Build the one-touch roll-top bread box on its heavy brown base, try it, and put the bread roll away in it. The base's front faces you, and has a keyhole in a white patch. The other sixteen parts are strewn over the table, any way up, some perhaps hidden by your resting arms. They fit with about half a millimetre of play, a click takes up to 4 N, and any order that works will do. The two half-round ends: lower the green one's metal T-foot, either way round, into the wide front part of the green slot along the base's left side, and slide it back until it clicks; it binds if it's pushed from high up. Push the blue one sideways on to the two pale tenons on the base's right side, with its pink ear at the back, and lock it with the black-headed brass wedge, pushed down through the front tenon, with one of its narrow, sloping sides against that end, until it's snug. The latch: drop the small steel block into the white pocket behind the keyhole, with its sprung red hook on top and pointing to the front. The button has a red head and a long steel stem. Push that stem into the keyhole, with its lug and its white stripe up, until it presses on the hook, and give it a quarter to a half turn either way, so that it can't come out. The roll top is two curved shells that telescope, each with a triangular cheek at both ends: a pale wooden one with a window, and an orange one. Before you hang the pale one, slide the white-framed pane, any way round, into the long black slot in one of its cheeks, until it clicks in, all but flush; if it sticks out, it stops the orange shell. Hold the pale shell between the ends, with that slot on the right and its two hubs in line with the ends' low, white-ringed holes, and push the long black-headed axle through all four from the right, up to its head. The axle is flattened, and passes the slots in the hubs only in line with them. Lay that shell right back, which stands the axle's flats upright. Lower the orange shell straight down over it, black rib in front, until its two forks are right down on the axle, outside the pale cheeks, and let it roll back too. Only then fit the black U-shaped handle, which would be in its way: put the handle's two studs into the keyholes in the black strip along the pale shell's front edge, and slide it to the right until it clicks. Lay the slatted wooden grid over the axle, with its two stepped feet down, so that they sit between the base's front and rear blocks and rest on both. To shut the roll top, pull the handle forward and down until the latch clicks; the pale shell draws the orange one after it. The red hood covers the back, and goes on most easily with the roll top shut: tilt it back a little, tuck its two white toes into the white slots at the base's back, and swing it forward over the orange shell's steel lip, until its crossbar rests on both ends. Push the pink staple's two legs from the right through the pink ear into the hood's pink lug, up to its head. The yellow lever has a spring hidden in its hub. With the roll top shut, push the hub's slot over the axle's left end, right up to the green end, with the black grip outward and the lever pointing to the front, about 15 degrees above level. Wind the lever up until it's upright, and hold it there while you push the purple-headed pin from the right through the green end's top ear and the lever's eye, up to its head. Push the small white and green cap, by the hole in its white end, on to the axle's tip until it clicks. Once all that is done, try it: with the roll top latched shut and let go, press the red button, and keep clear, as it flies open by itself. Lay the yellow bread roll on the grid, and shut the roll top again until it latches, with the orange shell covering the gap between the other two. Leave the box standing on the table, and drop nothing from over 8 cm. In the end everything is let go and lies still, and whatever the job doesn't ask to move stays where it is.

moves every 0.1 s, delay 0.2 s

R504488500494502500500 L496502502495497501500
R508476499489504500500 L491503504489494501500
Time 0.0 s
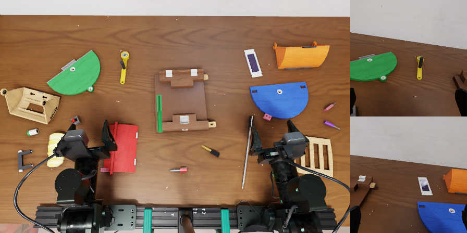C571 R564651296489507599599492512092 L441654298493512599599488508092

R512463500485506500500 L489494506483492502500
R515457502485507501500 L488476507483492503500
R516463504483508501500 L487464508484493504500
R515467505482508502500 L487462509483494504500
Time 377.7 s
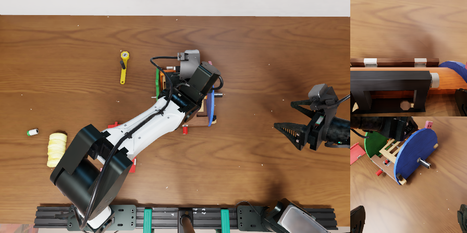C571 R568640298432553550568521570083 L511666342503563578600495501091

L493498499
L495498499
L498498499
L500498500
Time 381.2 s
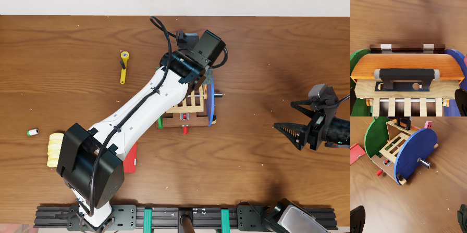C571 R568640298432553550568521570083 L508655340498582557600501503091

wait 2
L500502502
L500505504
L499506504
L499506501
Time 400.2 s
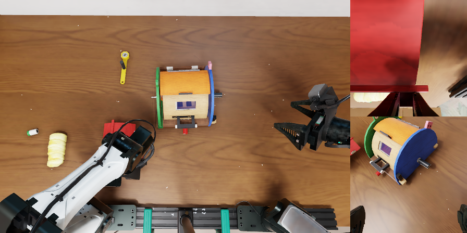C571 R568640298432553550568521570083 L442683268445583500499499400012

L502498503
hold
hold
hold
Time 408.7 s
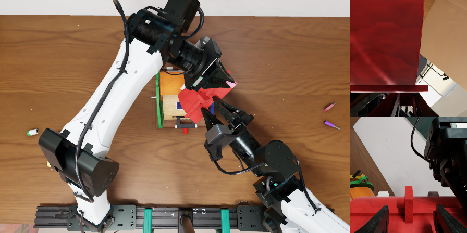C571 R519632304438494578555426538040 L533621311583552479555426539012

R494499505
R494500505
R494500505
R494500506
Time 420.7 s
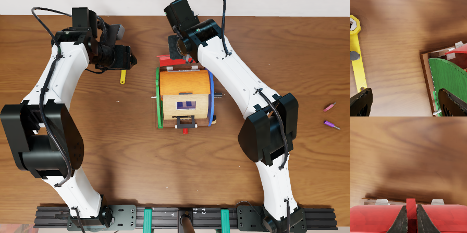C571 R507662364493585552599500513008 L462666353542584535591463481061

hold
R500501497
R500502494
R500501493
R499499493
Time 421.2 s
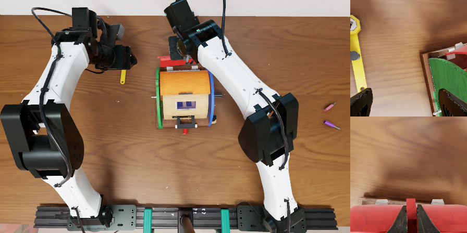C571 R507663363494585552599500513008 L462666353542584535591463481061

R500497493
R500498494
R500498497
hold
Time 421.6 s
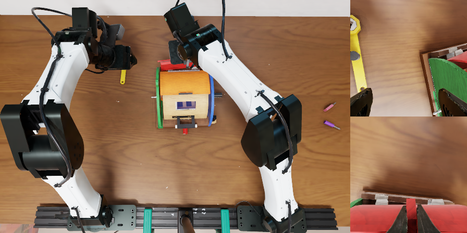C571 R507664360494586551599499513008 L462666353542584535591463481061

hold
hold
R497499500
R494499500
R494499500
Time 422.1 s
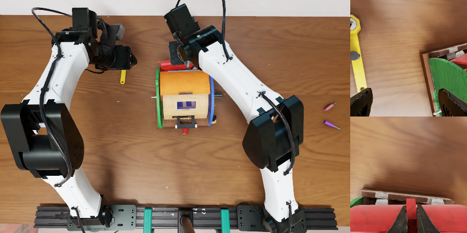C571 R507664360494585552599499513008 L462666353542584535591463481061

R496498501
R498499502
R499498502
R499499502
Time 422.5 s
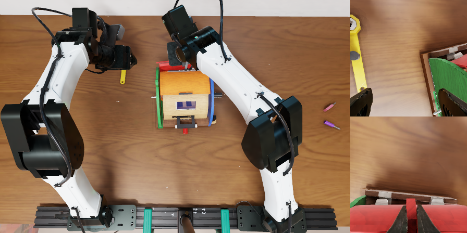C571 R506663359494585552599499513008 L462666353542584535591463481061

R499498502
R499499502
R499498502
R499499502
R499500502
R499502501
R499503501
R500503500
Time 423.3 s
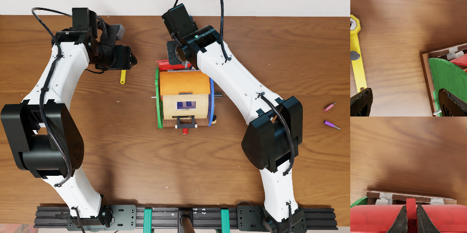C571 R506662359493585553599500513008 L462666353542584535591463481061

R500504500
R500504500
R500504500
R500505497
R500506494
R501507491498501500493
R501507491
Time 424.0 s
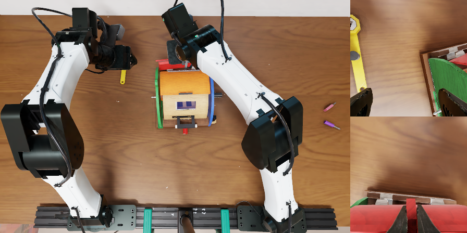C571 R506662360493585553599500513008 L462666353542584535591463481061

R501504492499502500493
R501502493499503500493
R501502493500505500493
R502501493500505500493
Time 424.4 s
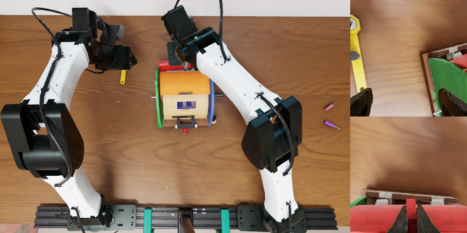C571 R506664359494585552599500512008 L462666353542584535591463481061

R502502493499506499493
R502502493499506499493
R502501494500504499493
R502500498
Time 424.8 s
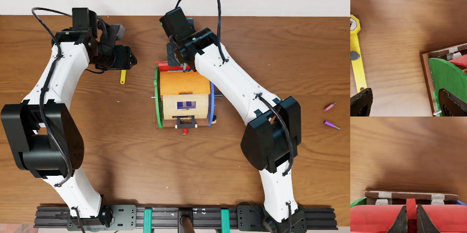C571 R506664358497585552600500506008 L462666353542584535591463481061

R502500498
R501501497
R501501497
R501501497
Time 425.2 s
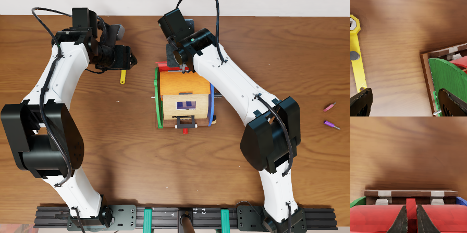C571 R506664357498585552600500504008 L462666353542584535591463481061

R502500498
R501498499
R501497499
R501496500
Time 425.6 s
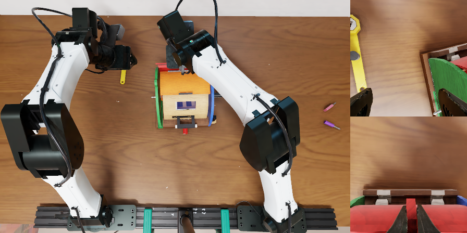C571 R506665357499586552600499503008 L462666353542584535591463481061

R501496500
R501495500
R500495500
R500496500
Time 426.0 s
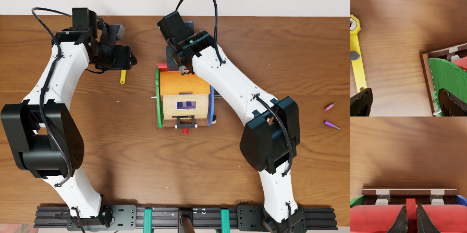C571 R506666357499586552600499503008 L462666353542584535591463481061

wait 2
R500502501
R500505501
R501506500
R501509499
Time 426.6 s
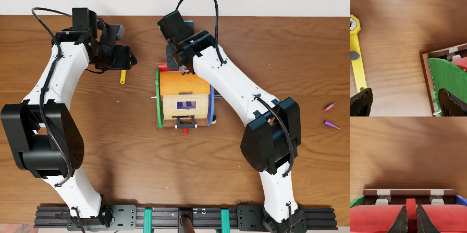C571 R506665357499585553600499503008 L462666353542584535591463481061

R501510499
R501509499
R501507499
R501504499
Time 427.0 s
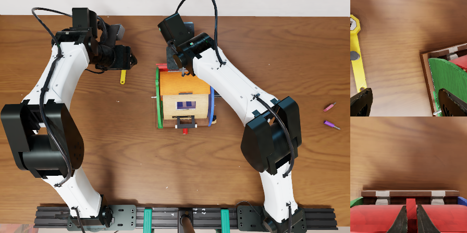C571 R507667357499585553600499503008 L462666353542584535591463481061

R501503500
R501503500
R500502500
R500502499
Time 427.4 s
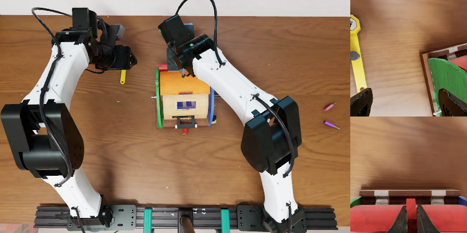C571 R507668357499585553600499503008 L462666353542584535591463481061

R500502499
R500502500
R500502499
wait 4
R500502501500500501493
R500502503502500501493
R500502504503500500493
R499502504503500500493
R500502505503500500493
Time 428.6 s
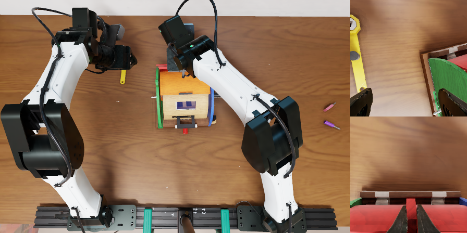C571 R507668357498584554600500503008 L462666353542584535591463481061

R500503505503499500493
R500503503
R499503502
R499503502
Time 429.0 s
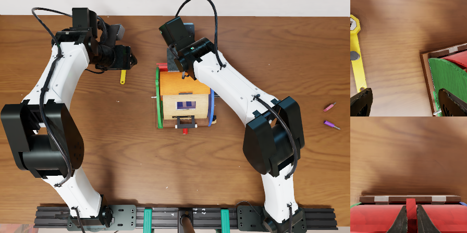C571 R507668358498582557600500503008 L462666353542584535591463481061

R499503502
R499502502
R499502501
R499502501
R499502501
R499502501
R499502501
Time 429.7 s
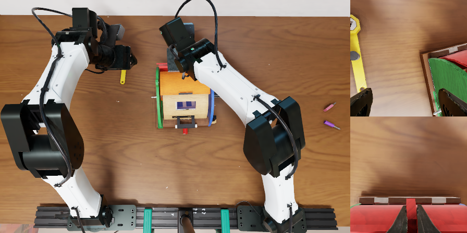C571 R507668359498582558600500504008 L462666353542584535591463481061

R499502501
R499502501
R499502501
R498502499502500500493
R497502498503500500493
R497502496504500500493
R498502496505500500494
R499502497505500500494
R499502497505500500494
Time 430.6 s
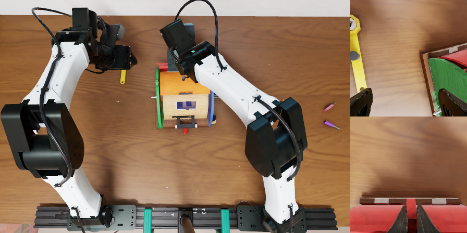C571 R507668358498580559600500504008 L462666353542584535591463481061

R498502497505500500494
R498502496505500500494
R499502496505500500494
R499503497505500500494
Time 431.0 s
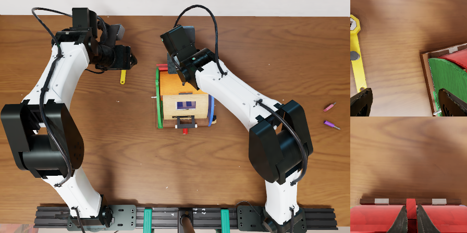C571 R507668357497577564600500504008 L462666353542584535591463481061

R498503496504500500494
R498503496504500500494
R498503496505500500494
R499503496505500500494
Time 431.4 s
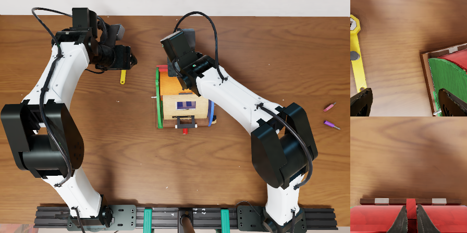C571 R507668356497574568600500504008 L462666353542584535591463481061

R499503497503500499494
R498502498
R498502499
R499502499
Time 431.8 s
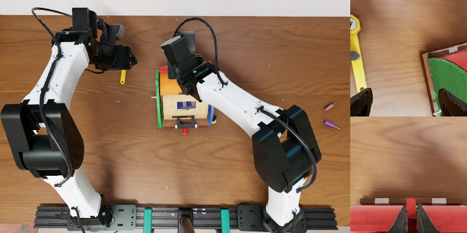C571 R507668356497570571600500504008 L462666353542584535591463481061

R499502499
R499502499
R499502499
R499502499
R499502499
R499502499
R499502499
R499502499
R499502499
R501501500
R503500501500500500494
R502501501500500500531
R500500500500500500531
R502502499499500499521
R503503498
R503502498
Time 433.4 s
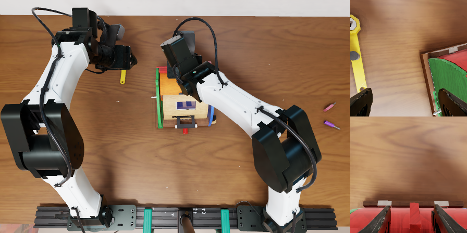C571 R506667356496569572600502504037 L462666353542584535591463481061

R504503498
R503502498
R503502499
R503501499
R502500500
R502500500
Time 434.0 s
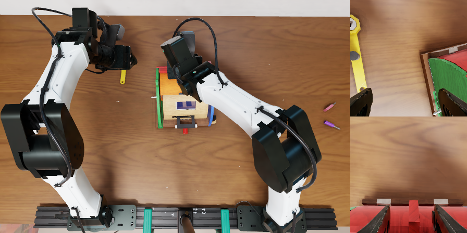C571 R506668356496570571600501504038 L462666353542584535591463481061

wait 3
R500495494
R498491488
R499480481
R500470474
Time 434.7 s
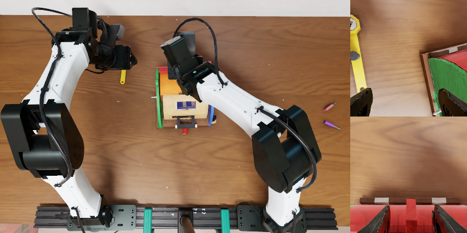C571 R507668355498570571600500504038 L462666353542584535591463481061

R511466480501502502500
R522465491502505503500
R533467498501508503500
R528477501501507503500
